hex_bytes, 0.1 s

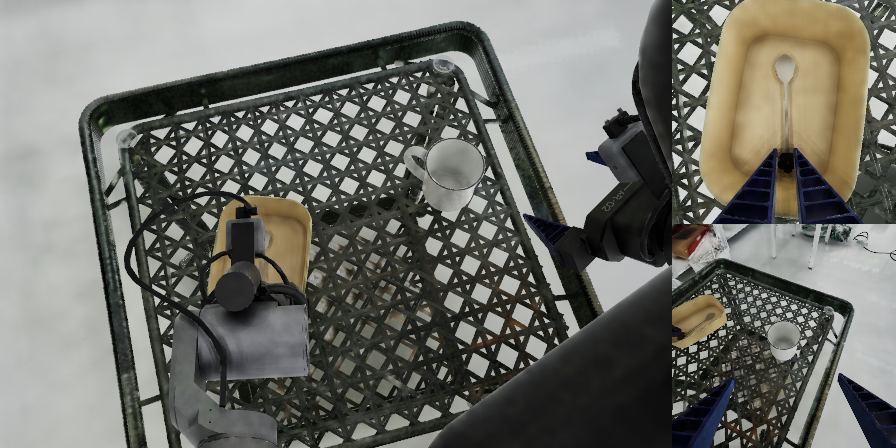R 245 738 364, -54 60 59, 72 -3 69, 103. L -95 934 300, -3 88 48, 100 -1 7, 18. Camera 958, 0 92 40, 100 0 0

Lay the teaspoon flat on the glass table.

8008008008008008000007FE803824800800800D38
